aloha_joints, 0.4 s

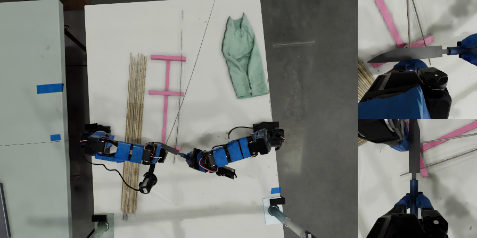R joints -12 30 -35 76 -128, -73 -27 79, -8 33 -94, 89 -40 -22, 15. L joints 11 10 -2 67 -9, -56 66 72, -5 -26 -97, -41 -88 25, 2. Camera 27 24 809, 6 -1 -100, -2 -100 1
[0.192, 0.180, -0.032, 1.175, -0.165, 0.02, -0.212, 0.527, -0.612, 1.321, -2.233, 0.13]

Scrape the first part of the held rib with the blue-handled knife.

[0.192, 0.180, -0.030, 1.175, -0.165, 0.00, -0.130, 0.316, -0.294, 1.238, -2.151, 0.00]
